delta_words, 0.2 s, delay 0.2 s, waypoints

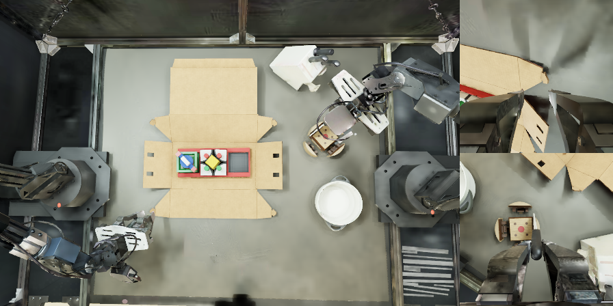R 233 721 161, -28 95 -15, -63 -6 78, 13. L -247 807 -84, 32 87 36, -94 35 -1, 27. Camera 860, -3 99 10, 100 3 0

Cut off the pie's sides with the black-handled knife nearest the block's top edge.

R right 1 down 11 away 1 tipaway 0 close 13 L right 0 ccw 1 open 1
